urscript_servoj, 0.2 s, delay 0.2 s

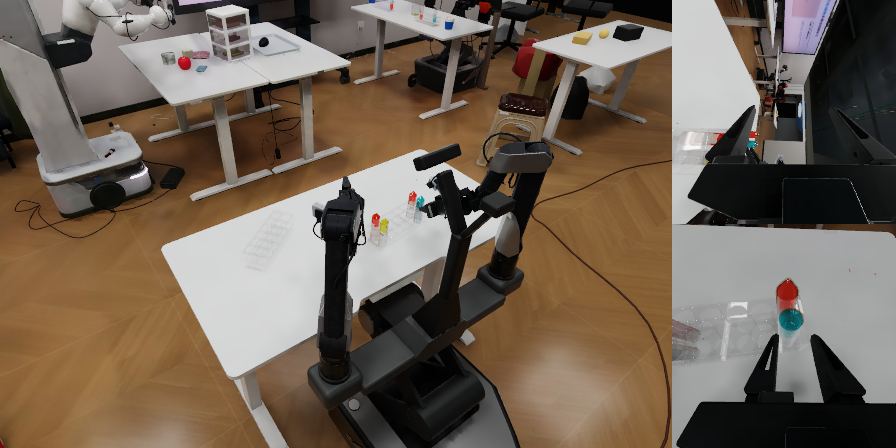R joints 39 88 -13 -38 -35 22, 277 -235 90, 84 -4 -54, -3 -100 3, 39. L joints -43 103 -29 -76 12 -91, 343 62 227, 85 -52 -1, 3 2 100, 94. Camera -539 693 995, 64 -43 -64, -56 -83 0
servoj([0.6782, 1.5298, -0.2205, -0.6648, -0.6158, 0.3757]) # right
rq_move(150) # right
servoj([-0.7523, 1.7916, -0.5027, -1.3201, 0.2090, -1.5861]) # left
rq_move(2) # left

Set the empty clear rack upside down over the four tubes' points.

servoj([0.6527, 1.3885, -0.2441, -0.7417, -0.4513, 0.1164]) # right
rq_move(3) # right
servoj([-0.4841, 1.7900, -0.4613, -1.2915, -0.1903, -1.3167]) # left
rq_move(0) # left
